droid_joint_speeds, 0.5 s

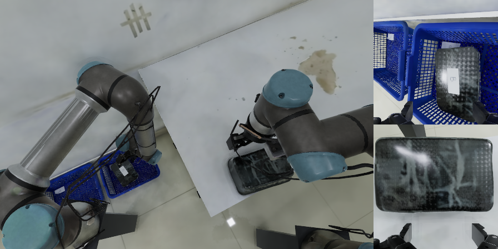R joints 113 -100 127 -117 -90 0, 294 -135 37, 0 0 -100, -39 92 0, 88. L joints 64 -5 105 -151 -80 107, 313 446 -554, -49 42 -76, 51 -56 -65, 87. Camera 71 14 657, 40 7 -91, 11 -99 -3

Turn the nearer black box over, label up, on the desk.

[0.00, -0.04, 0.12, -0.08, 0.00, -0.02, 0.00, 0.00, 0.00, 0.00, 0.00, 0.00, 0.00, 0.00]
